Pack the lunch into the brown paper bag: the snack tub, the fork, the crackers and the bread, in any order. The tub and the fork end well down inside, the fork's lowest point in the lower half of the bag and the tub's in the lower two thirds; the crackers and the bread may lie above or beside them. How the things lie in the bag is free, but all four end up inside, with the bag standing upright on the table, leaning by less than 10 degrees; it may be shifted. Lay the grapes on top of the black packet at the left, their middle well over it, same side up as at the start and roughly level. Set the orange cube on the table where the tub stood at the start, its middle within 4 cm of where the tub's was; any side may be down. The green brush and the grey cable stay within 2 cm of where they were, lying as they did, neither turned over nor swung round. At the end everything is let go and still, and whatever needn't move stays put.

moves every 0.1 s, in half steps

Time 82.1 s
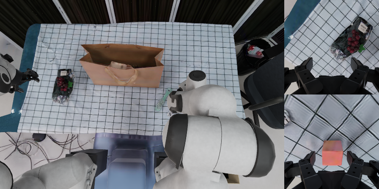C575 R568753295517595474582500557064e534599249 L357706315500600500579500561078e406589221

hold
hold
hold
hold
R500500500500500500460
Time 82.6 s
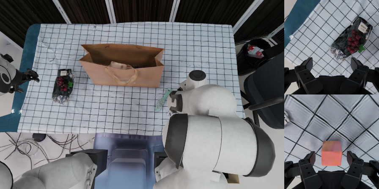C575 R568753295517595475582500557063e534599249 L357706315500600500579500561078e406589221

R500500500500500500460
R500500500500500500460
R500500500500500500460
R500498500500500500460
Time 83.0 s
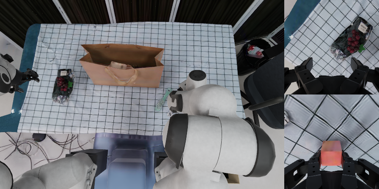C575 R569753295517595475582500557036e534598248 L357706315500600500579500561078e406589221

R500500500500500500464
R500480500500500500464
R500462500500500500464
R482430498500498500490
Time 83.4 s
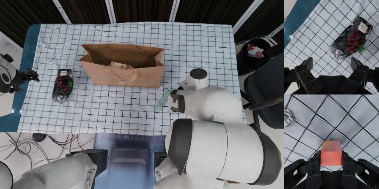C575 R568748296517595475582501557036e536596243 L357706315500600500579500561078e406589221

R465416494500494500490
R420432490503472506490
R393456488505452512490
R372482485505448512490
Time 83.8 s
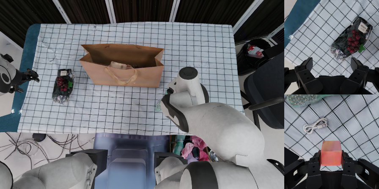C575 R550736294517597481565504576036e541590225 L357706315500600500579500561078e406589221

R373486493505450509490
R375488501505448509490
R373490501505448509490
R372492504504450507490
